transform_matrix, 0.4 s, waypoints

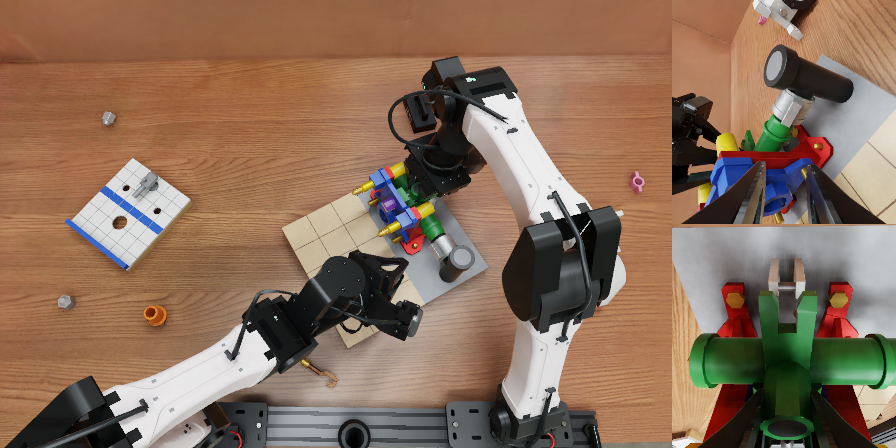R 373 -109 135, -12 23 -97, -88 -48 0, 26. L 225 -64 161, 48 -74 -47, -56 15 -81, 25. Camera 25 33 888, 36 0 -93, 0 -100 0
right matrix: 0.463 -0.878 -0.123 0.373 -0.848 -0.479 0.227 -0.109 -0.258 -0.001 -0.966 0.135; gripper: 0.026
left matrix: -0.676 -0.563 0.476 0.225 -0.652 0.154 -0.743 -0.064 0.345 -0.812 -0.471 0.161; gripper: 0.025

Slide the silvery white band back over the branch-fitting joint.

right matrix: 0.464 -0.877 -0.123 0.373 -0.847 -0.480 0.227 -0.109 -0.259 -0.001 -0.966 0.135; gripper: 0.000
left matrix: -0.734 -0.340 0.588 0.236 -0.679 0.377 -0.630 -0.099 -0.008 -0.862 -0.508 0.143; gripper: 0.024
